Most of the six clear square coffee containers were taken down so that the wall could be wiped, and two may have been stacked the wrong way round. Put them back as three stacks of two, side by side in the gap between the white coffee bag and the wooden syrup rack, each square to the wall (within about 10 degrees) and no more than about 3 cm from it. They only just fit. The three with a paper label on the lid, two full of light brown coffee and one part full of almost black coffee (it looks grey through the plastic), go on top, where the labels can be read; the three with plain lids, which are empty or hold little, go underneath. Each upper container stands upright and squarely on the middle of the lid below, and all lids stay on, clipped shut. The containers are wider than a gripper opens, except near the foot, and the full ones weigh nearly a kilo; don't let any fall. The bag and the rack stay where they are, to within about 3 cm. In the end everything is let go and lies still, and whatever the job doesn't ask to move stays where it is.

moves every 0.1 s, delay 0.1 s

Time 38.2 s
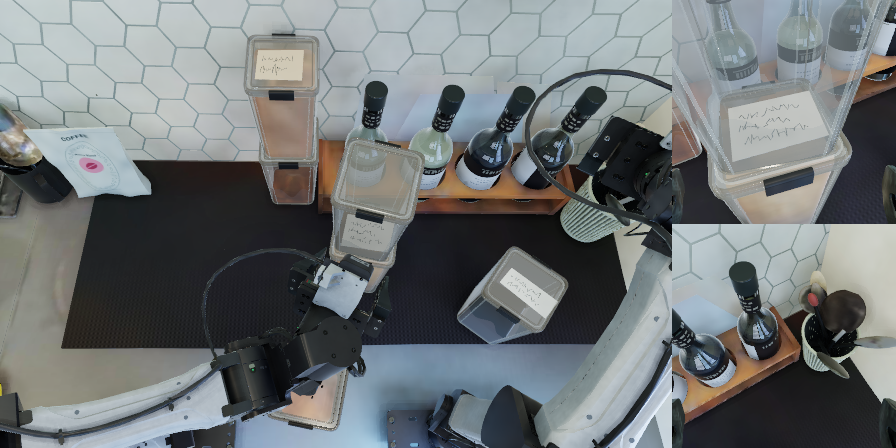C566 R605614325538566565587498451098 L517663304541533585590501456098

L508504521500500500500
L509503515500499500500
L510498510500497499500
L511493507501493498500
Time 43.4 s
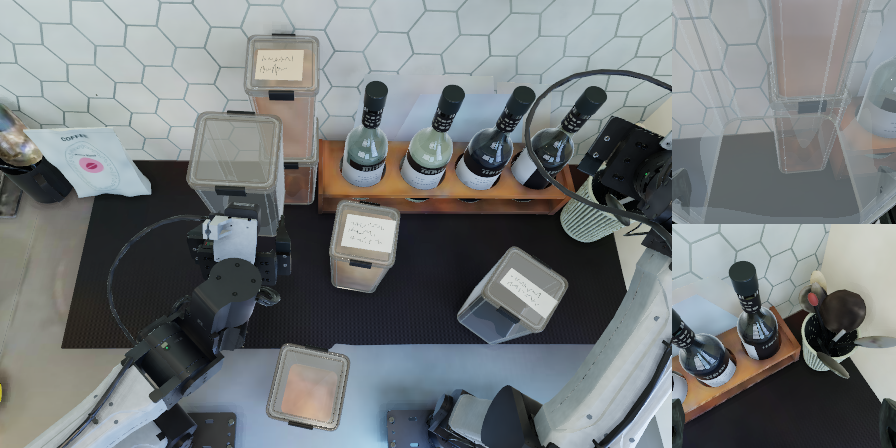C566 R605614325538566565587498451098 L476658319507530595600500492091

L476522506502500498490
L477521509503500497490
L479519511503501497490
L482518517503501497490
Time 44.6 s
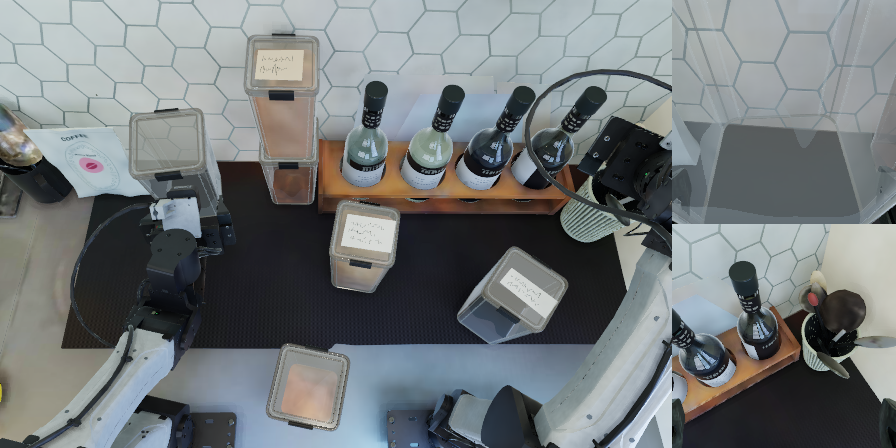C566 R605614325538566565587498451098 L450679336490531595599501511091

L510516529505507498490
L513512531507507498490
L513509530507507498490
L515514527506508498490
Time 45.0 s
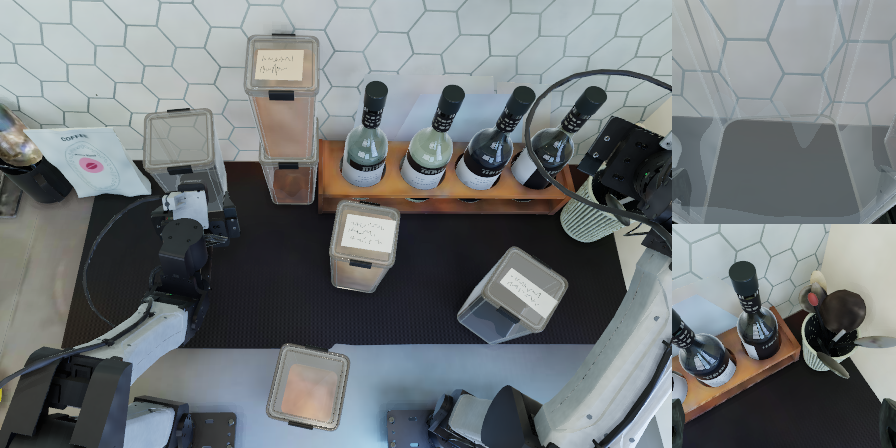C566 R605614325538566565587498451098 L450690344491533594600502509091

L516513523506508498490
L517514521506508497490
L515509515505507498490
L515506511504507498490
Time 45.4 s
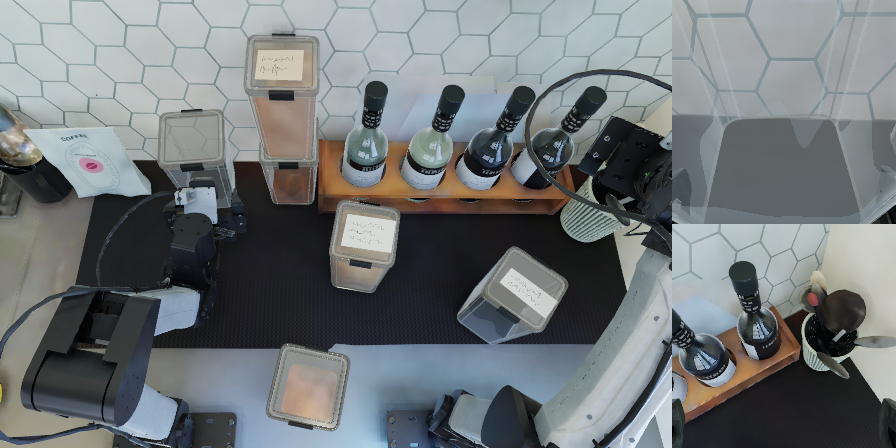C566 R605614325538566565587498451098 L452698349493533594600502507091

L515505509503507498490
L515508508502507498490
L515512506500506498490
L514513504499506498490
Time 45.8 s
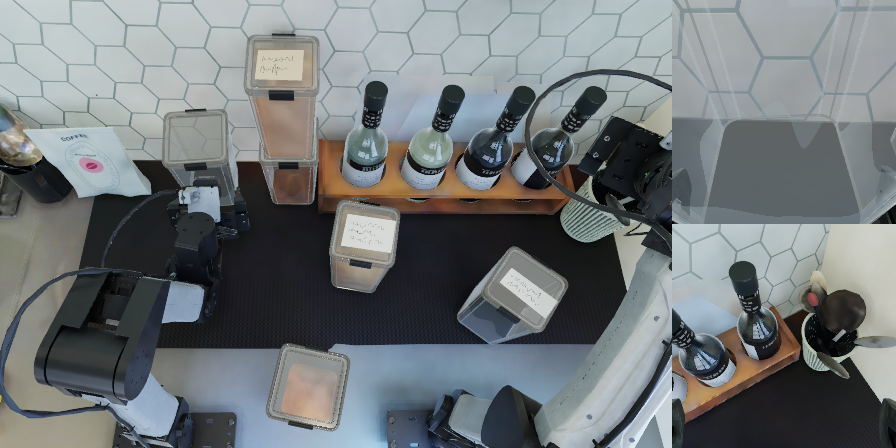C566 R605614325538566565587498451098 L452700351494531595600502506091

L514511504499506498490
L514510504499506498490
L515511504499506498490
L515512504499506498490
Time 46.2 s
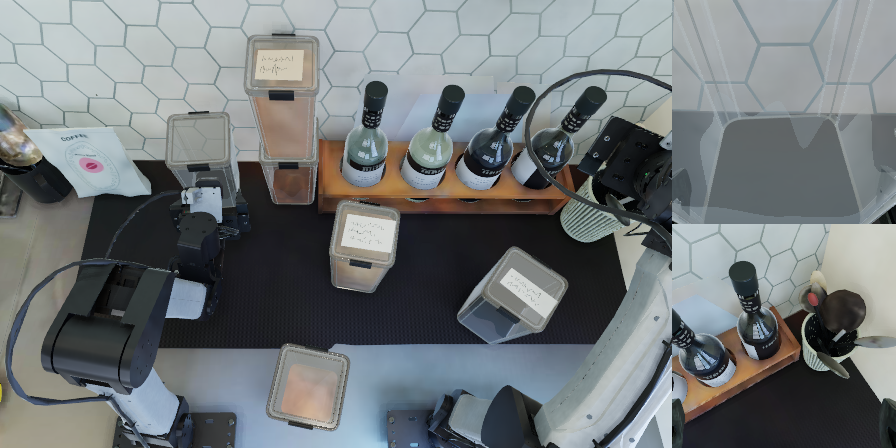C566 R605614325538566565587498451098 L453702352494533594600502506091

L514510503500506498490
L513507502500506498490
L513504502501506498490
L513503502501506498490
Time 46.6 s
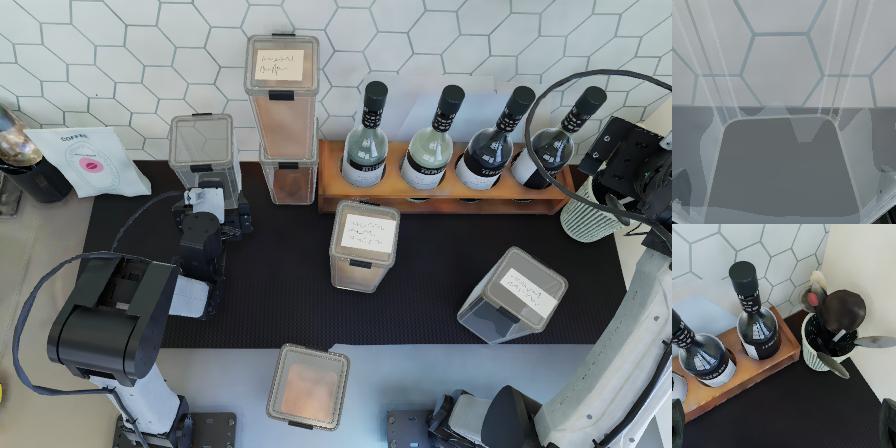C566 R605614325538566565587498451098 L453704352494534594600502505091

L512504501500506498490
L512505501500506498490
L511504501500505498490
L508503500500504499490
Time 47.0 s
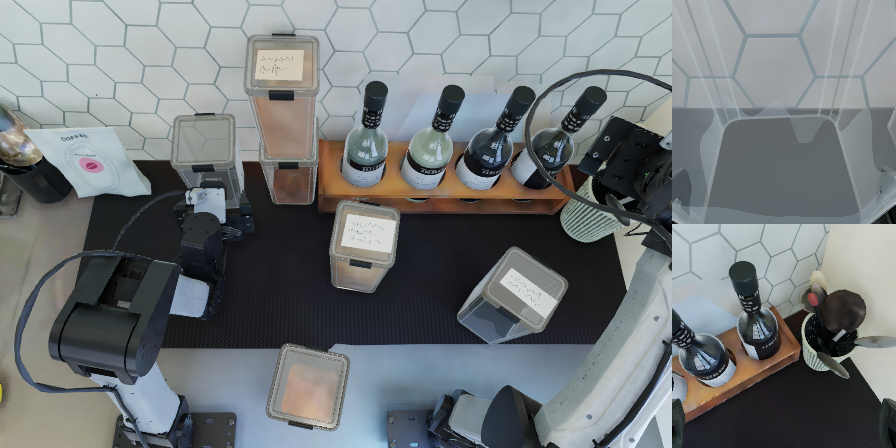C566 R605614325538566565587498451098 L455704353497534594600501503091

L505500500
hold
hold
hold
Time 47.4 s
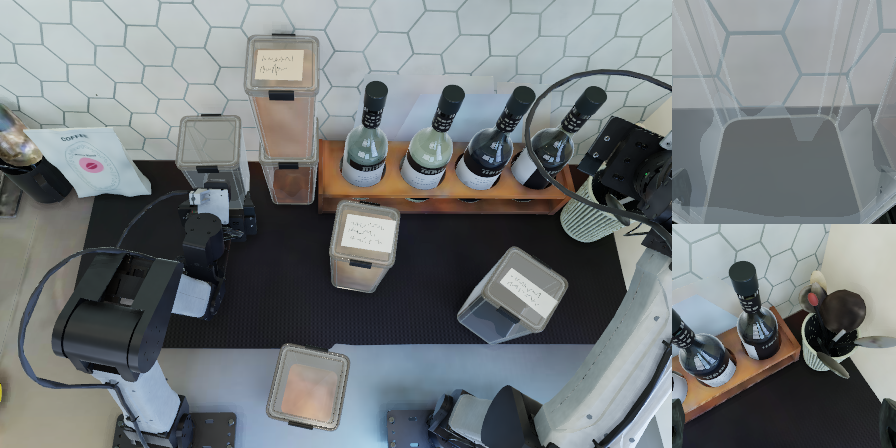C566 R605614325538566565587498451098 L456705353500533594600500499091

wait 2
L502502504
L506503509
L510504513501501500490
L511504513
L505508508
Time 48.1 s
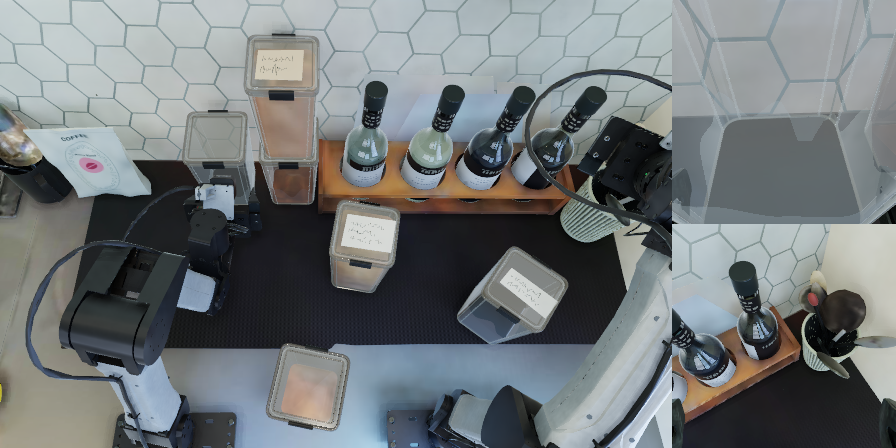C566 R605614325538566565587498451098 L459705356502533595600500497091

L501509504501499500490
L498511502
L497511501
L497508500
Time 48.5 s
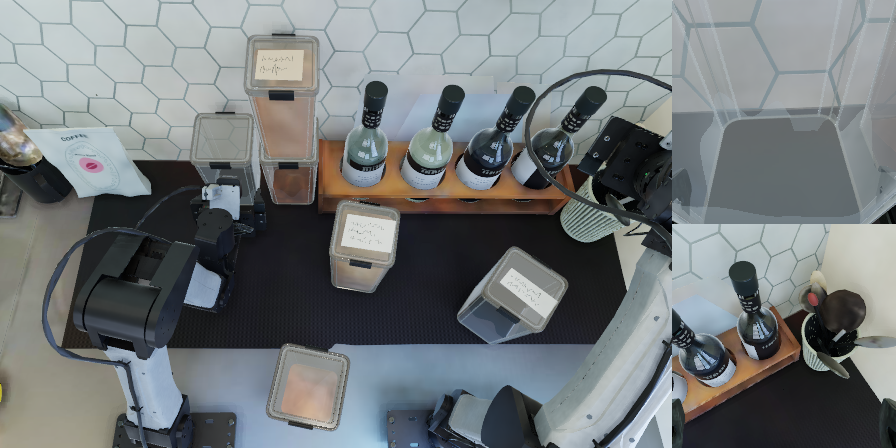C566 R605614325538566565587498451098 L461709357503533594600500496091

L497503501
L497502500501498500490
L497505499500498500490
L497508498498498501490
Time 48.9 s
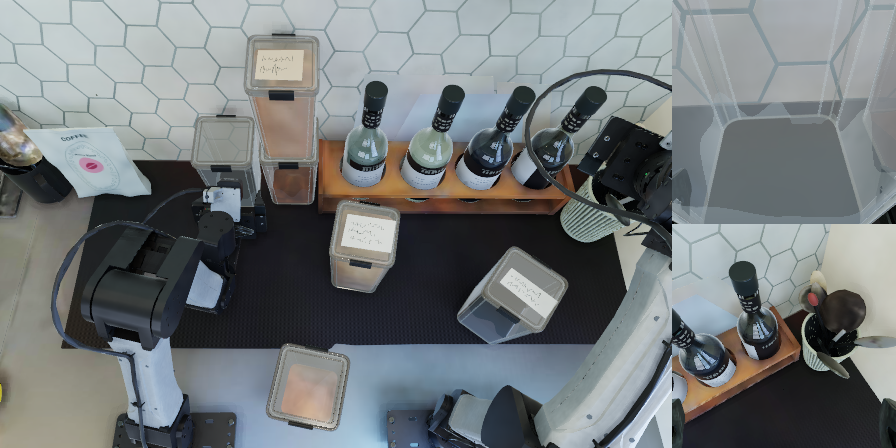C566 R605614325538566565587498451098 L461711357503532595600500496091

L497508498
L497506498
L497504498
L497504498
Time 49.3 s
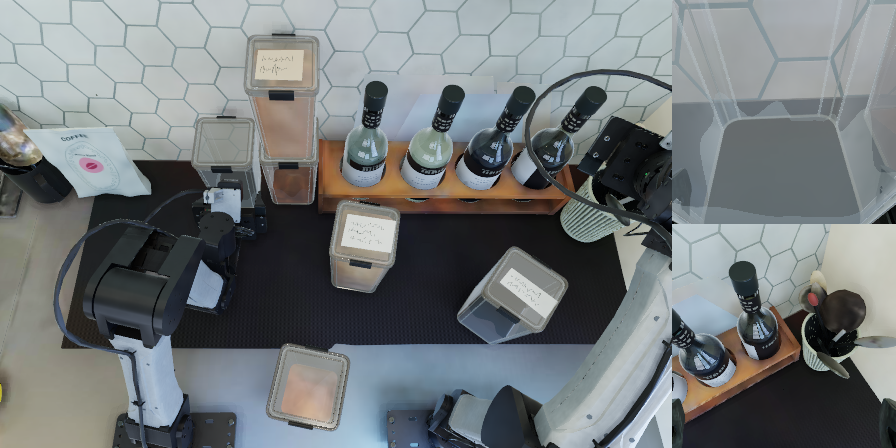C566 R605614325538566565587498451098 L461712357503533594600500496091

L497504499
L497505498
L497504499
L498504499
L499504499
L499504499
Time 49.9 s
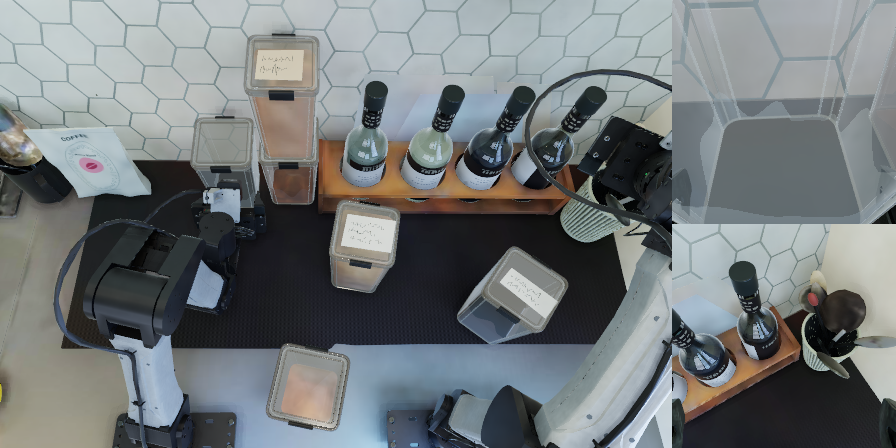C566 R605614325538566565587498451098 L460712357502533594600501498091

L500503499
L500502499
L500502499
L500502499
L500502499
L500502499
L500502499
L500502499
L500502499
L500502499
L500502499
L500501499
L500500500
L500500500500500500514
L500500500500500500509
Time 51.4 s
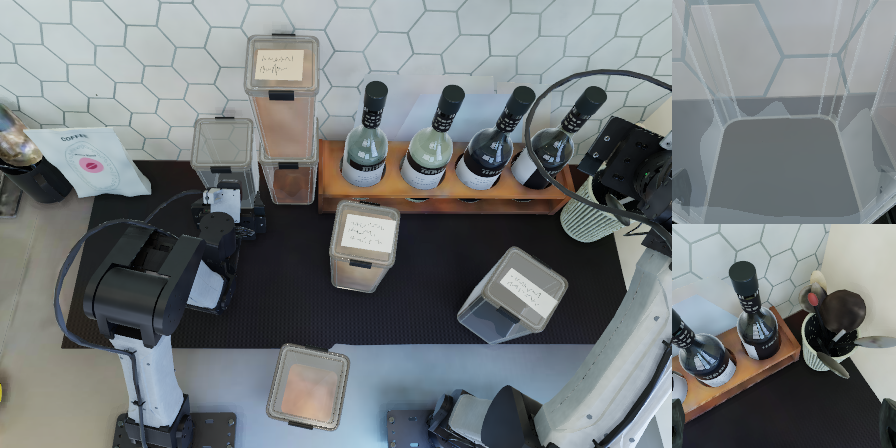C566 R605614325538566565587498451098 L460712357501533594600501498091

L500500500500500500507
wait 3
L501501499
L502502498
L501502496501500500500
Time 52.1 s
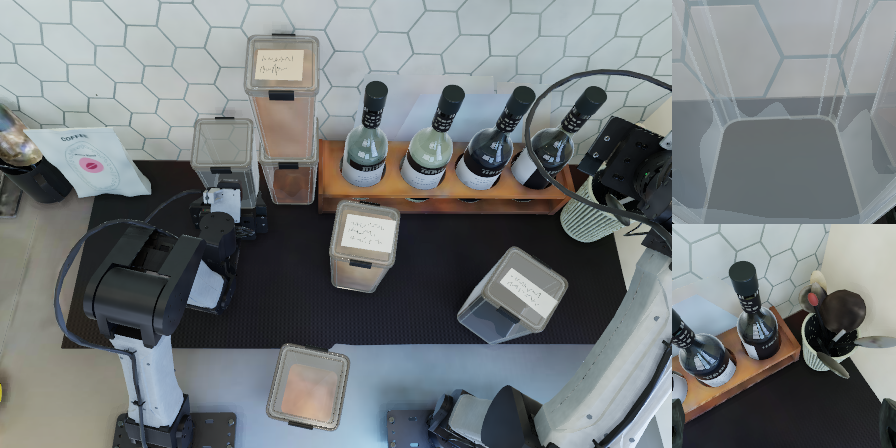C566 R605614325538566565587498451098 L460712357501533594600501498098

L500502493
L499503489
L499505484
L499504481
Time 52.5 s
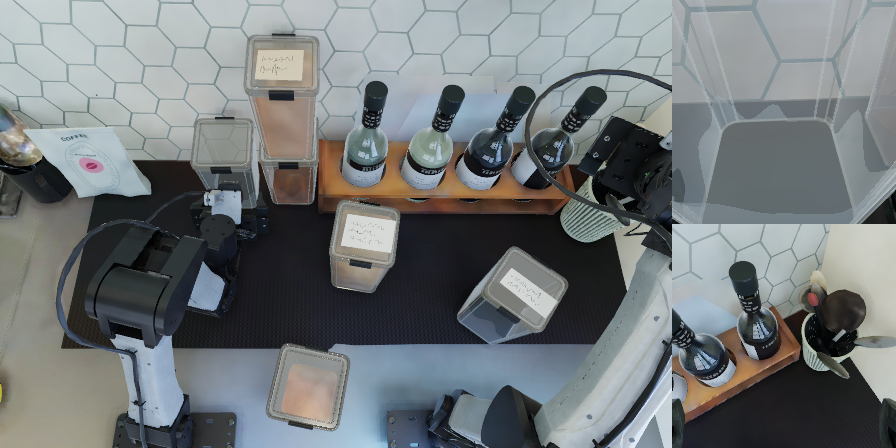C566 R605614325538566565587498451098 L461712356502532595600501498098

L499501481
L498498472498499501500
L498493463496499501500
L501485461495501504500
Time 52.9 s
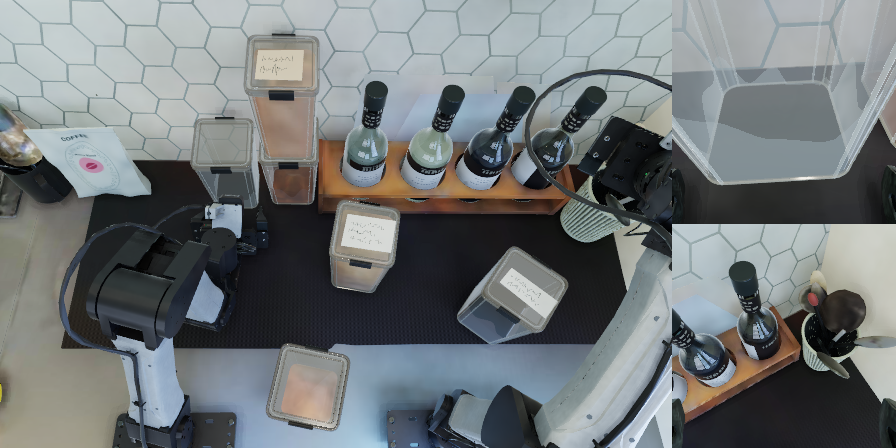C566 R605614325538566565587498451098 L461714348502536593600503497098

L505482465493503506500
L510481468490506508500
L512485466487508511500
L513485465486510513500
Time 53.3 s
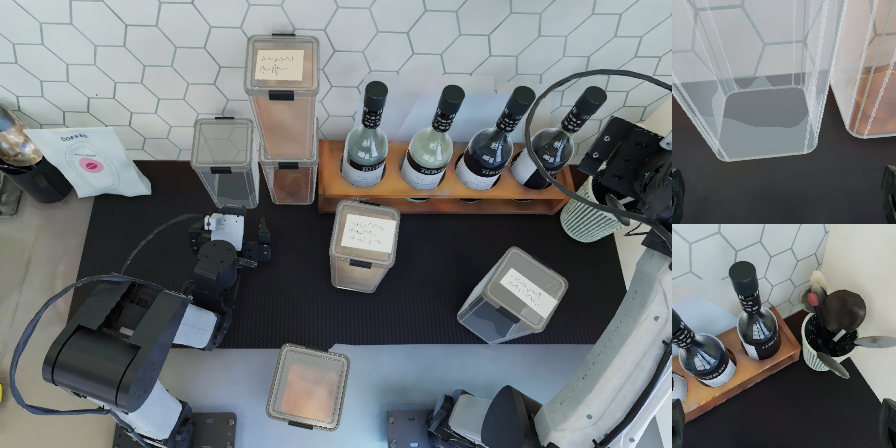C566 R605614325538566565587498451098 L464703340505536593600505493098

L514488463484511515500
L516486462484513517500
L518480464485514517500
L520471462488517517500
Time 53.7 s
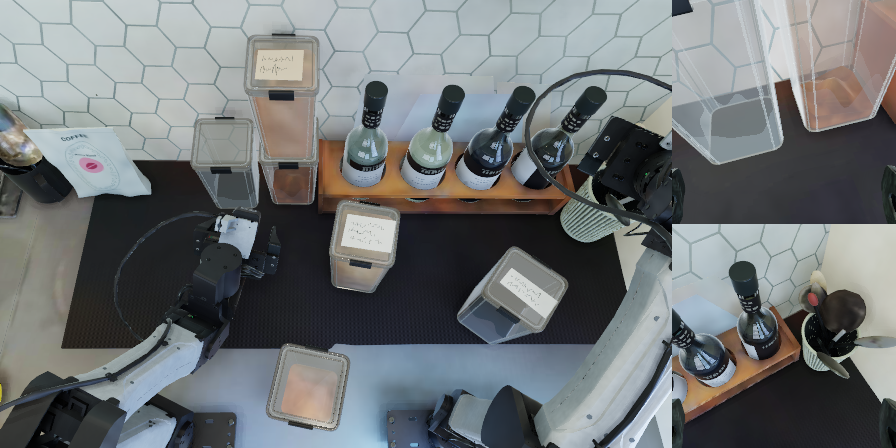C566 R605614325538566565587498451098 L471690331513541590597514479098

L521468459489519517500
L522468455490521517500
L524468453492522515500
L526474452493523514500
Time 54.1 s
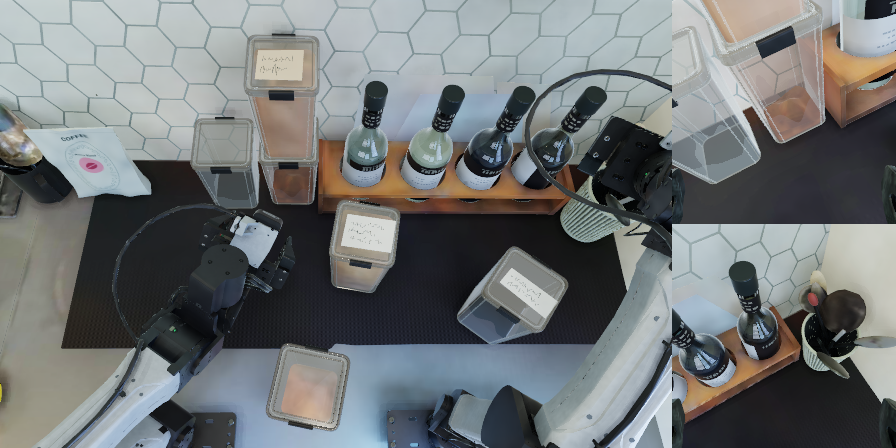C566 R605614325538566565587498451098 L480672321526544586589524461098

L528477452494524512500
L528486456494523511500
L527491460495521510500
L522496467496518509500
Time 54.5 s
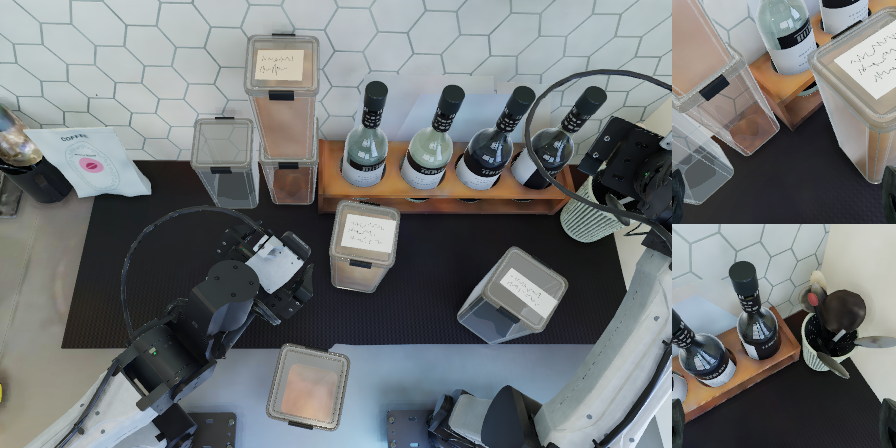C566 R605614325538566565587498451098 L491661309542548577574530441098

L521496467497517509500
L521495468498516508500
L521495469498516507500
L512499480499510506500
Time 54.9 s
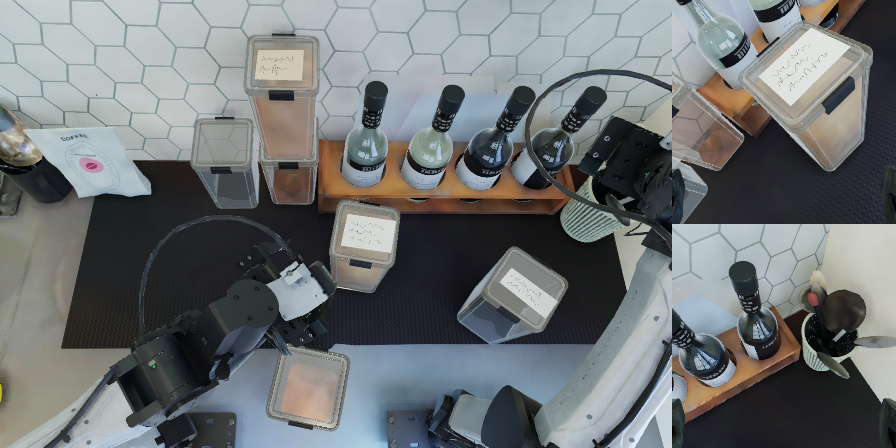C566 R605614325538566565587498451098 L500658299553552567559534427098

L507500483499507506500
L506500484500507505500
L507498484500507504500
L505497487500505504500
